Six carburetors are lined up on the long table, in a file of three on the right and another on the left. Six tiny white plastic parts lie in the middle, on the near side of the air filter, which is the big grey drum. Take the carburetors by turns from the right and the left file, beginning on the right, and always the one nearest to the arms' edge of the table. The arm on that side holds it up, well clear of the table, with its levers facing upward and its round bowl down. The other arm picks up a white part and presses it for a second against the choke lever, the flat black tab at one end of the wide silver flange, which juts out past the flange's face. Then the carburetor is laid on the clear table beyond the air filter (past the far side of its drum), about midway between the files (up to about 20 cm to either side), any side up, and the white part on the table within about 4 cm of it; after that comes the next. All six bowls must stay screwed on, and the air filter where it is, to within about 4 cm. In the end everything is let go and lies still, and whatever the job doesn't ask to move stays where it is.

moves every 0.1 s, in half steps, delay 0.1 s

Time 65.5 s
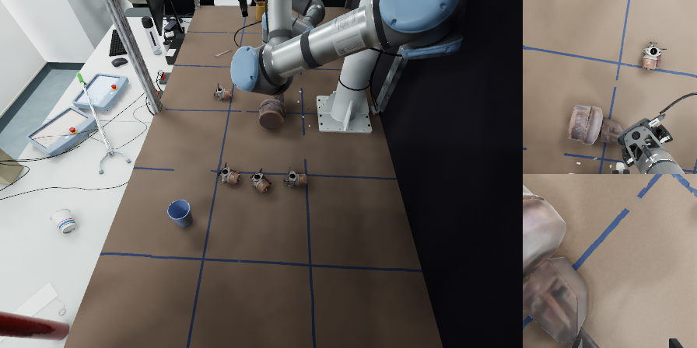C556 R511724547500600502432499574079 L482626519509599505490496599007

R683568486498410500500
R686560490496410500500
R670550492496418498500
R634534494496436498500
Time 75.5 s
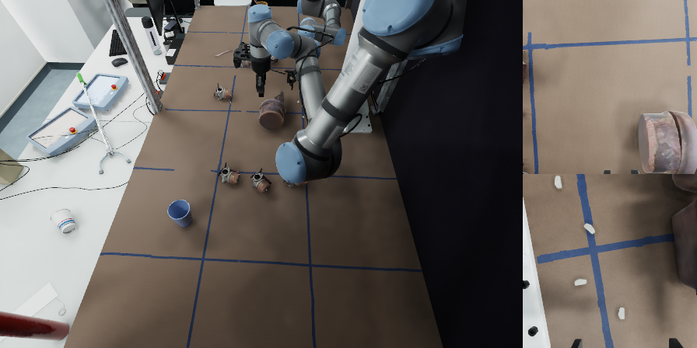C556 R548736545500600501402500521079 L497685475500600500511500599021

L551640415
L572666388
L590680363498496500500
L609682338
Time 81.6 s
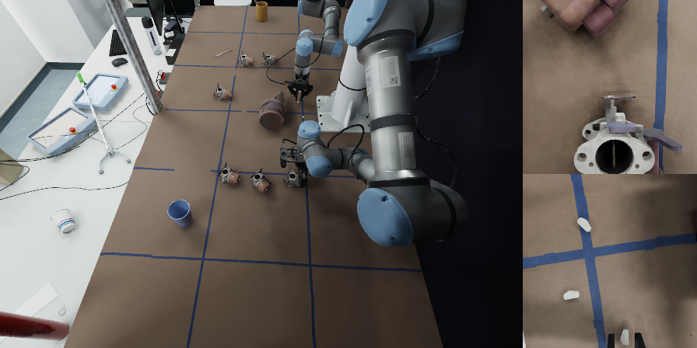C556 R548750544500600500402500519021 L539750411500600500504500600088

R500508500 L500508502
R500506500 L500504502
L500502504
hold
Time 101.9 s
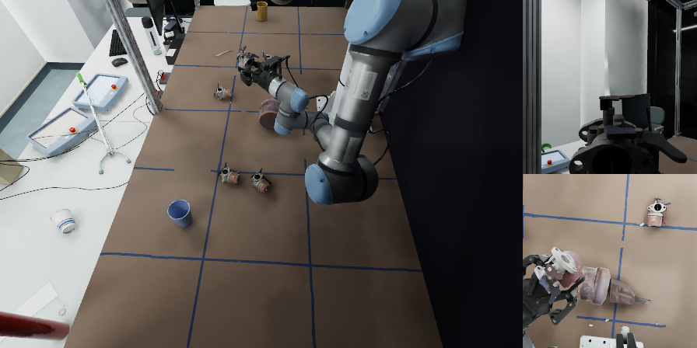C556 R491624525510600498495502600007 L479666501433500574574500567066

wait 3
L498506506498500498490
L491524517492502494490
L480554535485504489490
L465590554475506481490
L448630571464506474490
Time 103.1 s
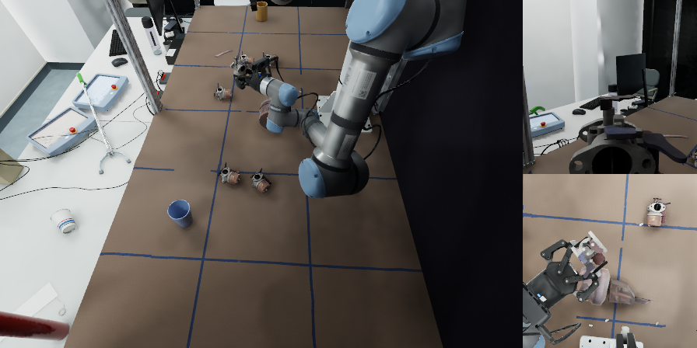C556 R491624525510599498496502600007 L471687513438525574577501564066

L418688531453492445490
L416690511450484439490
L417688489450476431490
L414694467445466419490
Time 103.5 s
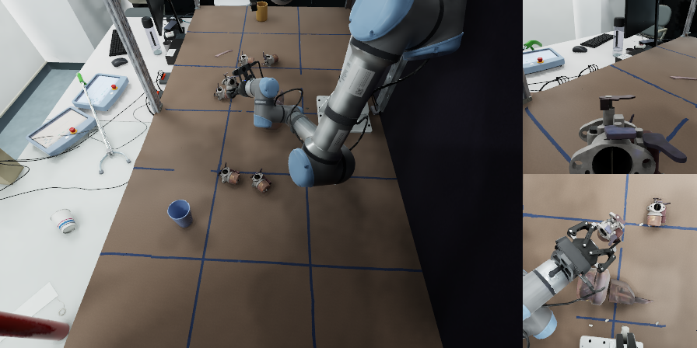C556 R491624525510599498496502600007 L460713518446555564575496567066

L415688447443456411490
L424666428445446407490
L437634415449438407490
L453600410453432408490
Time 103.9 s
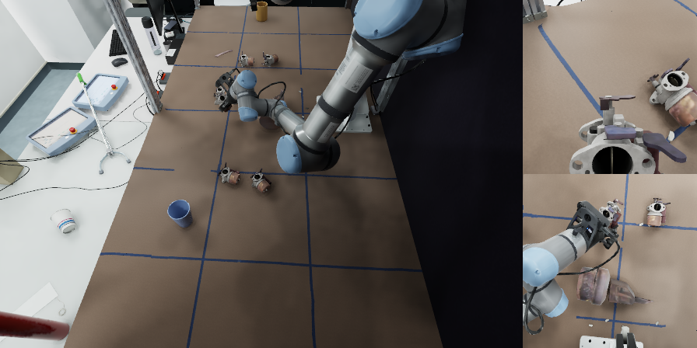C556 R491624525510599498496502600007 L450736513463584540560489579066

L467566412457428414490
L479536419462428422490
L488512431466432432490
L493496442471438442490
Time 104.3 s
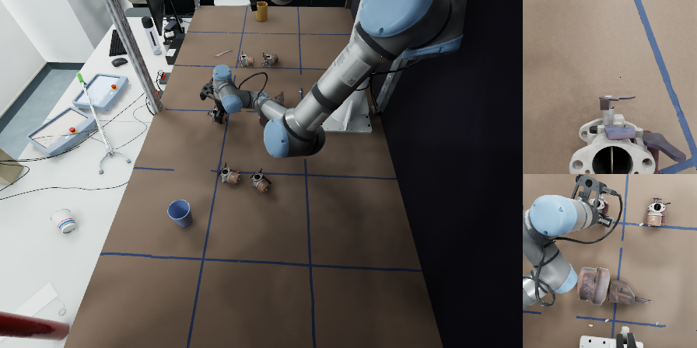C556 R491624525510599498495502600007 L446746502489598515531489594066

L498488456477448453490
L498486470484462467490
L499488482491474478490
L499492490493484488490
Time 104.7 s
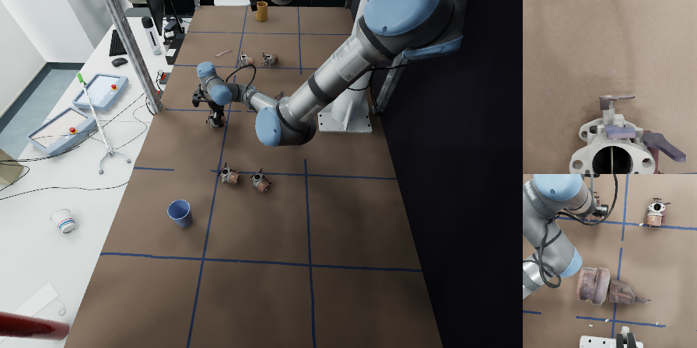C556 R491624525510599498496502600007 L446746497507600505508495600066

L498494494498492494490
L498496496
L498498498
hold
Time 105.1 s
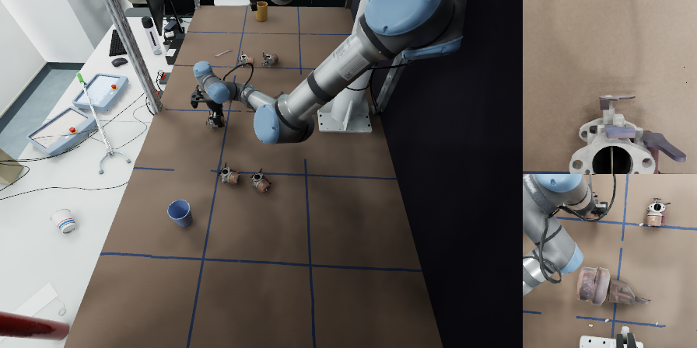C556 R491624525510599498495502600007 L446745496511599504503496600066

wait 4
L500510500
L500526500
L500536500
L502532502
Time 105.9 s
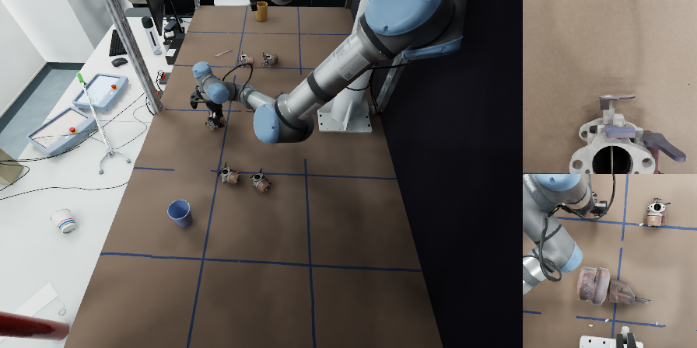C556 R491624525510599498495502600007 L445746495511599504502496600066

L504524504
L504514504
L504508504
L504506502
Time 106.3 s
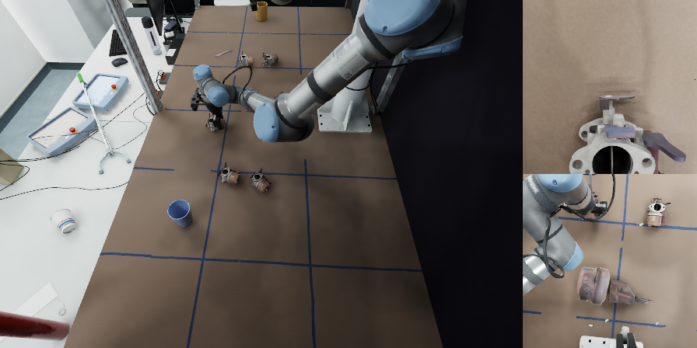C556 R491624525510599498495502600007 L445749495511599504502496600066

L504502502
hold
hold
hold
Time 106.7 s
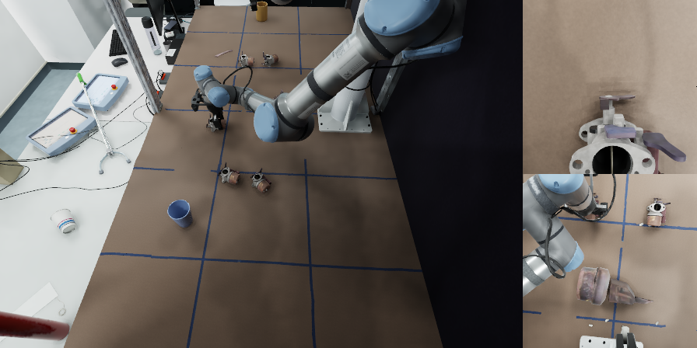C556 R491624525510599498495502600007 L446750496511599504502496600066

hold
hold
hold
L498500496
L498502496
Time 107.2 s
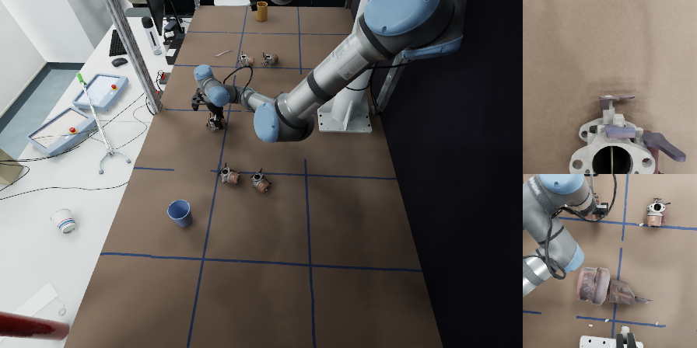C556 R491624525510599498495502600007 L446749496511599504502496600066

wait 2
L498500498500500500514
L498500498500500500513
L502476500500500500513
L508454502500500500513
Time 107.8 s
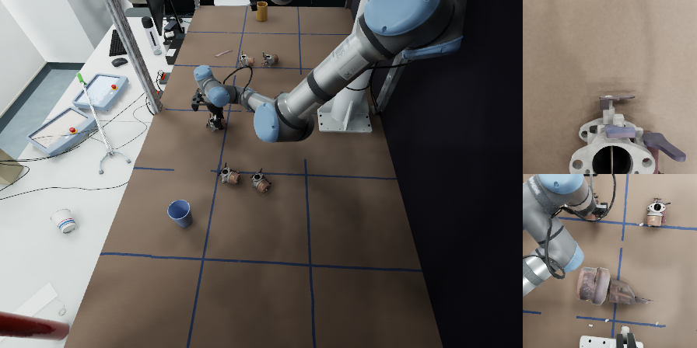C556 R491624525510599498495502600007 L446749496511599504502496600066

L532418506500500500511
L557388509500502500500
L583370511500508502500
L603362514500514502500
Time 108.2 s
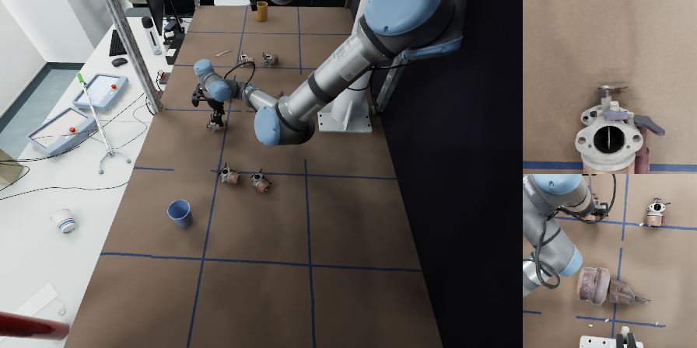C556 R491624525510599498495502600007 L449741496511599504503496600078

L621364515500520504500
L601398512500518502500
L609404514500520504500
L615406516500520504500
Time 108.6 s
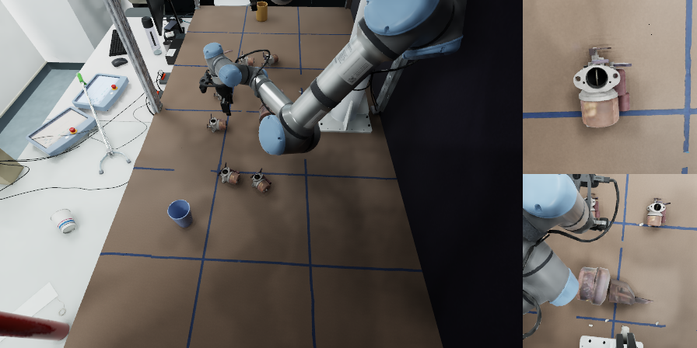C556 R491624525510599498495502600007 L460725498510599503509496600078

L629398517500522504500
L641394520500524504500
L613418516500518504500
L617418515500520504500
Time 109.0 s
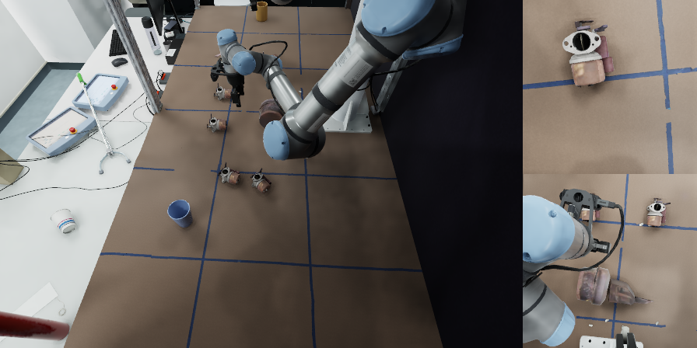C556 R491624525510599498495502600007 L474714500508600502518496598078

L623418515500520504500
L637410518500522504500
L637412518500522504500
L633416517500522504500
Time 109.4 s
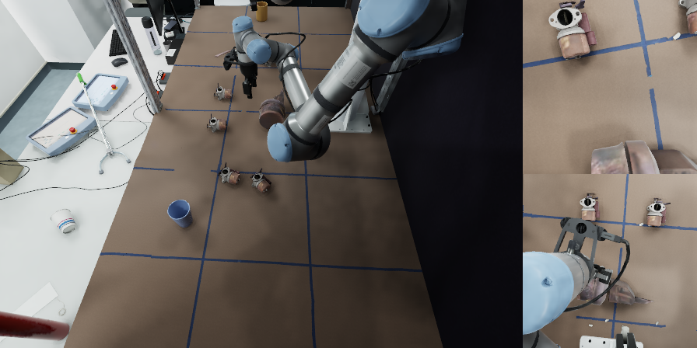C556 R491624525510599498495502600007 L489703502507600502526496597078

L601438512500516502500
L569458508502510502500
L540476506502506502500
L522486505
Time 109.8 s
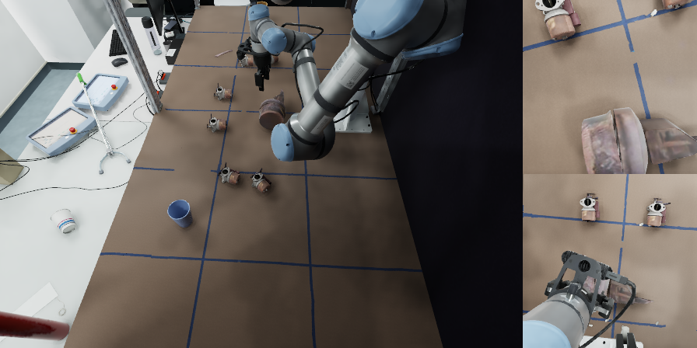C556 R491624525510599498495502600007 L501696503506600502533497594078

L512494503
L508498500
L506500500
hold
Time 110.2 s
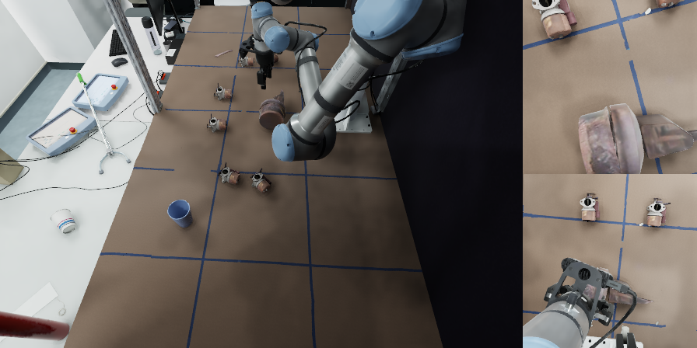C556 R491624525510599498495502600007 L503694504505600502534496594078

hold
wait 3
L516522505498508500500
L565578516496528502500
L636648530496554504500
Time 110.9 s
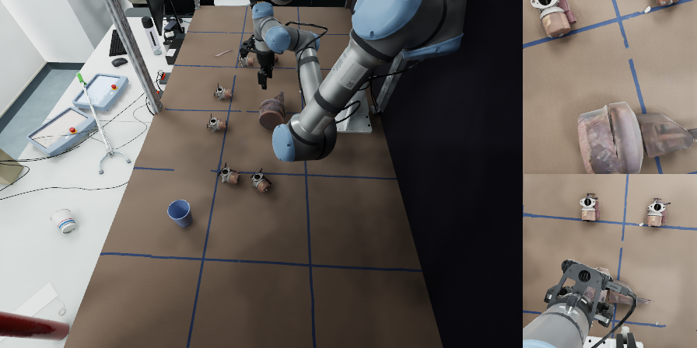C556 R491624525510599498495502600007 L504695504505600502535496594078

L715708540496580506500
L690678533498570506500
L728686531500578508500
L671630520500556506500
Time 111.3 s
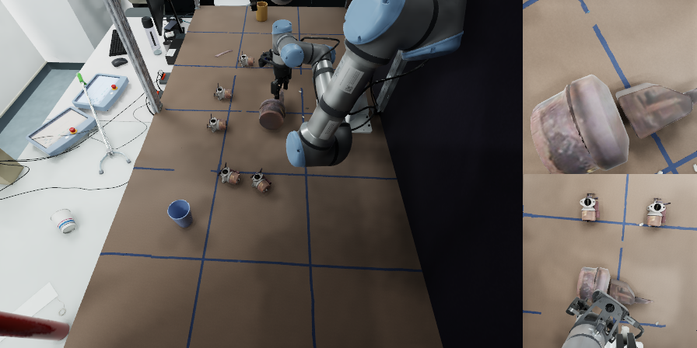C556 R491624525510599498495502600007 L523715508503600499558499582078

L687628518502560506500
L663602511502550504500
L623574507502538504500
L580548504502524502500
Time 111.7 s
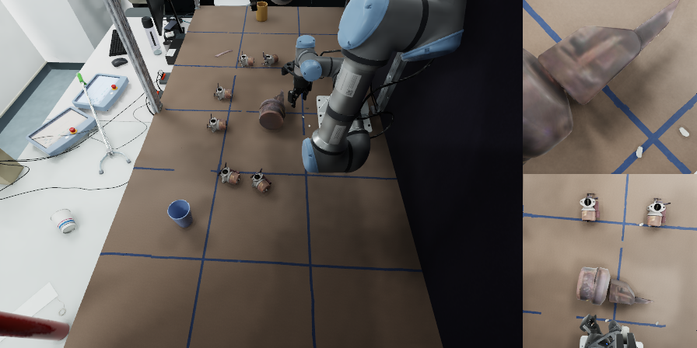C556 R491624525510599498495502600007 L545731510501600499576500565078

L544526502502514502500
L522512501500506500500
L510506501
L504502500
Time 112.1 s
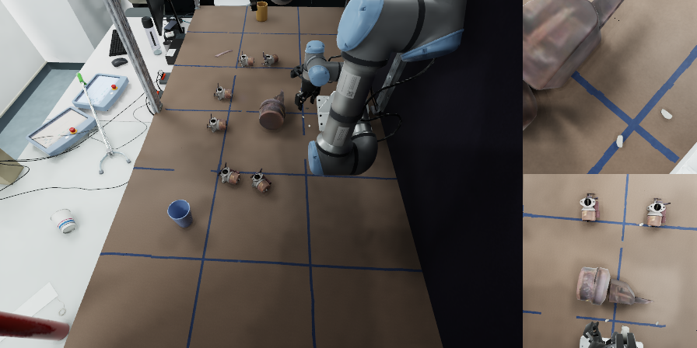C556 R491624525510599498495502600007 L553735510500600500581500559078

hold
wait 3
R496504496500498500493
R485516489500494500493
R466534474498488500493
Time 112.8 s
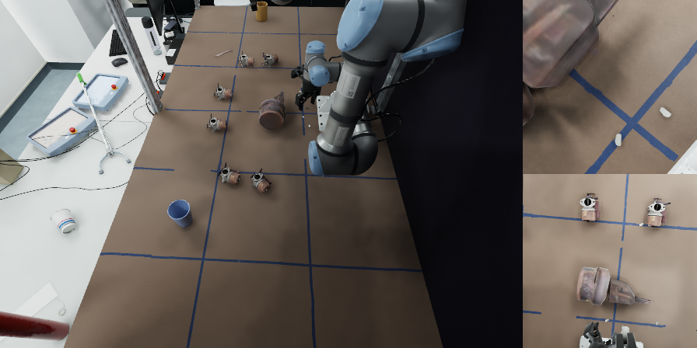C556 R491624525510599498495502600007 L553735510500600500581500559078

R444560459498480502493
R421590444498474502493
R400622431500466504493
R385652422500460504493
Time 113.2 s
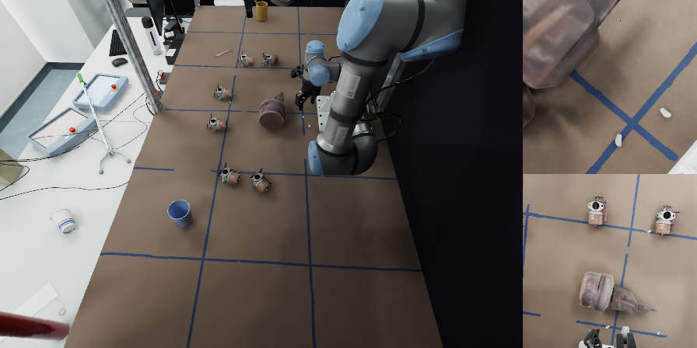C556 R485630520509600498488503599007 L553735510500600500581500559078

R375684419500454504493
R371716419500450504493
R401674441500460504493
R403696447500458504493
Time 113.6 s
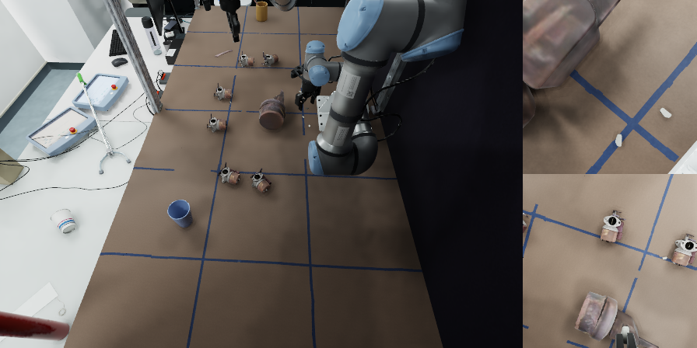C556 R471650510508600499470503595007 L553735510500600500581500559078

R407718453498456504493
R408754459498450504493
R430708472498460504493
R439726481498456504493
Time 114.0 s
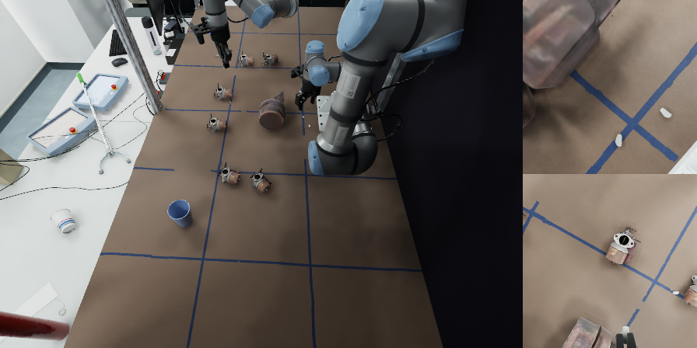C556 R459675504506600500453503588007 L553735510500600500581500559078

R448738493500454504493
R456762502500452504493
R468710506500462504493
R479714517500462504493
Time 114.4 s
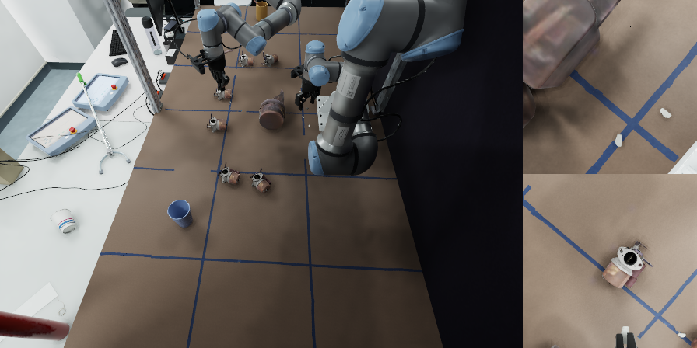C556 R452703502504600501437502578007 L553735510500600500581500559078

R487710527498462504493
R496714534498460504493
R502708540498462504493
R508686542498466504493
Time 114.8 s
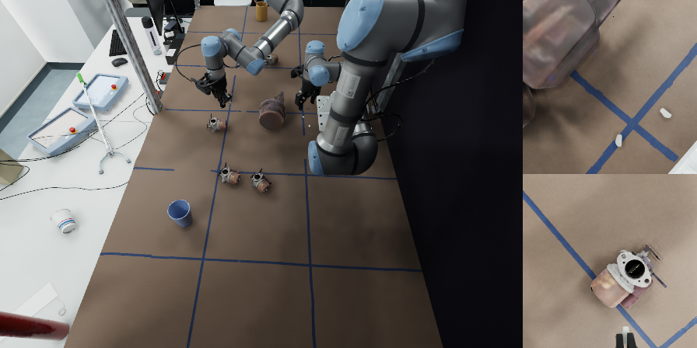C556 R450728504502600500425501567007 L553735510500600500581500559078

R512654539500472504493
R512614531500478502493
R507574524500486502493
R505544516500492500493
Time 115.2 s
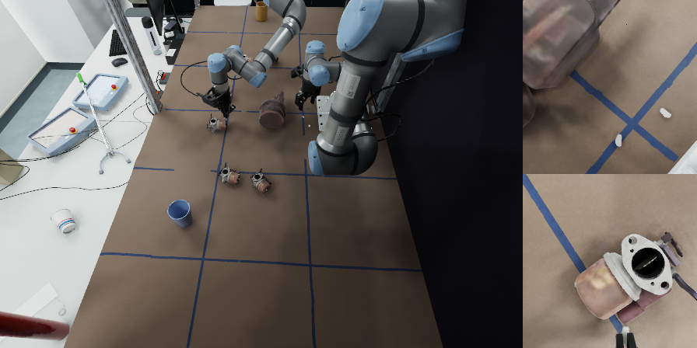C556 R451747508501600500418501557007 L553735510500600500581500559078

R503524512
R502514508
R500508506
R500506504
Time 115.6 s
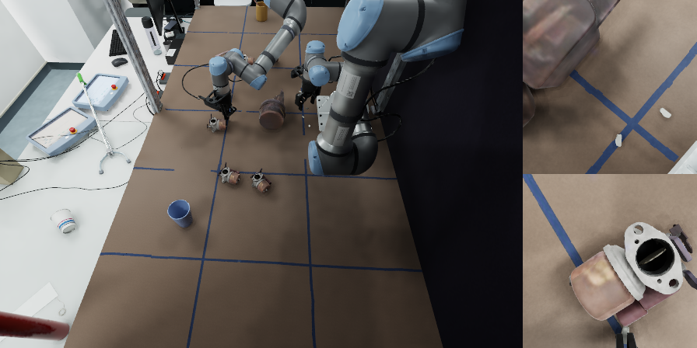C556 R451751509500600500416500555007 L553735510500600500581500559078

R500504504
R500504502
R500500502
R500500500
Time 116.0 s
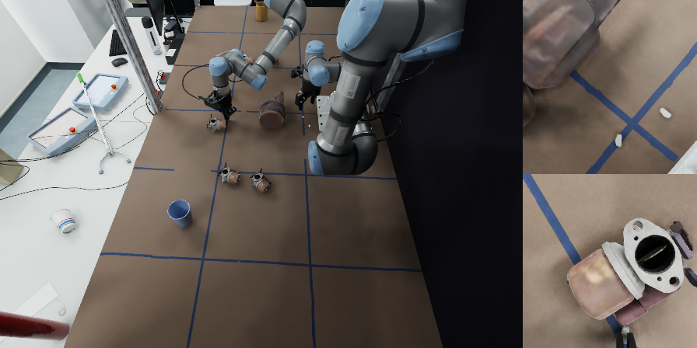C556 R451751510501600500416501555007 L553735510500600500581500559078

hold
hold
R500498500500500500515
R500498500500500500515
R502476502500500500515
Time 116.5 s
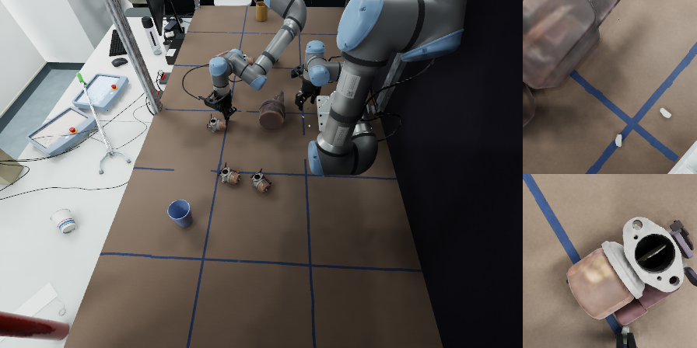C556 R451751510501600500416501555007 L553735510500600500581500559078

R502454506500500500515
R511416523500502500509
R516382543
R528364569500514500500
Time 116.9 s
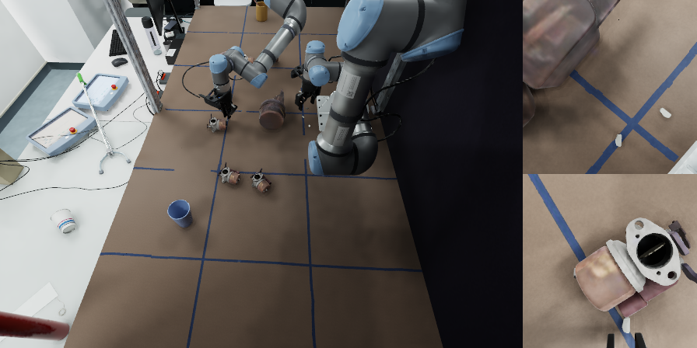C556 R452747510501600500416501555022 L553735510500600500581500559078

R539356590500524500500
R548360607500532500500
R539394588500528500500
R543398596500530500500
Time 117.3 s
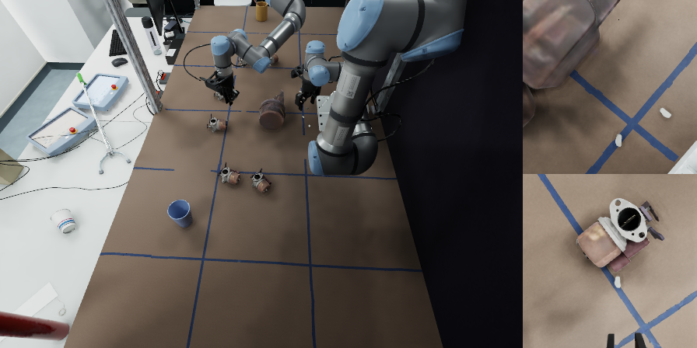C556 R457731519501600500421501561022 L553735510500600500581500559078

R546402604500532500500
R553398615500536500500
R555402619500536500500
R553410615500534502500
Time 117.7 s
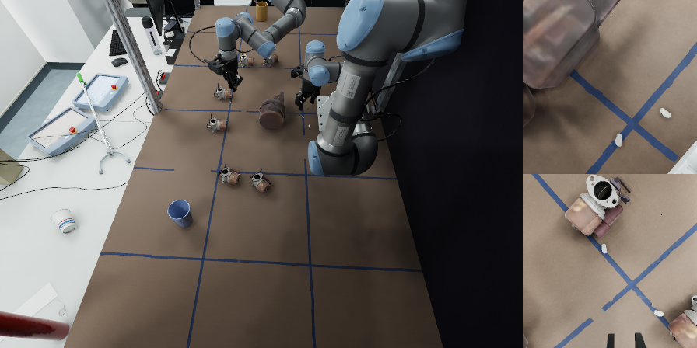C556 R462719531501600500429501571022 L553735510500600500581500559078

R539434586500526502500
R525456559500518502500
R514474533500510500500
R505486518
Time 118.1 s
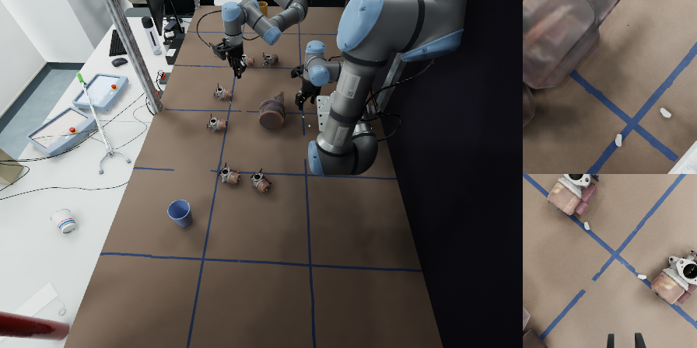C556 R468710542501600500438501578022 L553735510500600500581500559078

R500492508
R498496504
R498498502
hold
